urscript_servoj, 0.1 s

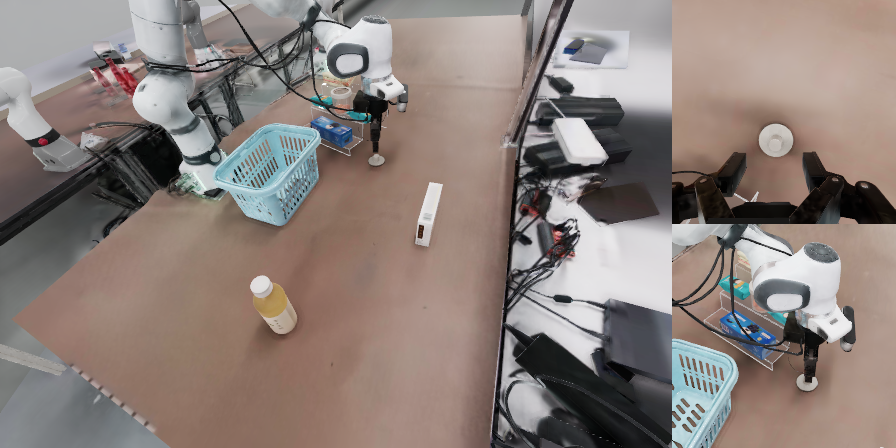R joints 26 26 0 -113 -1 138 12, 549 273 79, -1 0 -100, 25 -97 0, 63. Camera 841 -542 642, -36 56 -74, 90 41 -13
servoj([0.4483, 0.4475, 0.0078, -1.9667, -0.0099, 2.4048, 0.2151])
rq_move(0)

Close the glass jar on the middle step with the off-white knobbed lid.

servoj([0.4598, 0.4527, 0.0037, -1.9797, -0.0102, 2.4278, 0.2259])
